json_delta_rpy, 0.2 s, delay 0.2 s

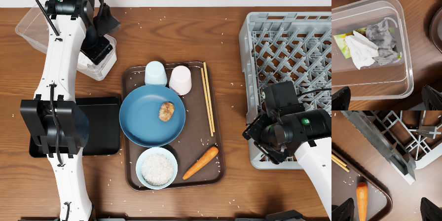R 222 -204 153, 13 3 -99, -69 -72 -11, 61. L 494 246 153, 19 7 -98, -63 -75 -18, 64. Camera 49 30 889, 33 1 -94, 0 -100 -1

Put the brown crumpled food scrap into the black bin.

{"right": {"position": {"x": -3.0, "y": 15.7, "z": -4.6}, "rotation": {"roll": -0.1, "pitch": 1.1, "yaw": -0.2}}, "left": {"position": {"x": -16.8, "y": -22.5, "z": -6.5}, "rotation": {"roll": -2.1, "pitch": 0.3, "yaw": 2.0}, "grip": 0.65}}
